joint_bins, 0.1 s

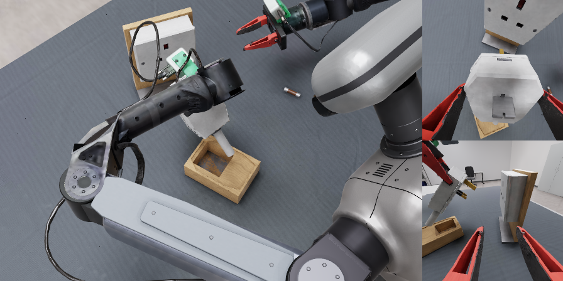R joints 16 128 -81 100 -18 -123, 508 -138 183, 39 91 -14, 92 -39 -1, 41. L joints -42 155 -53 33 86 -100, 451 66 222, 51 -17 -84, -8 -99 15, 87. Camera -28 461 1132, 36 -33 -87, -68 -73 0

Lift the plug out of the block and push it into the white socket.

128 128 128 128 128 128 107 130 126 131 141 128 132 119
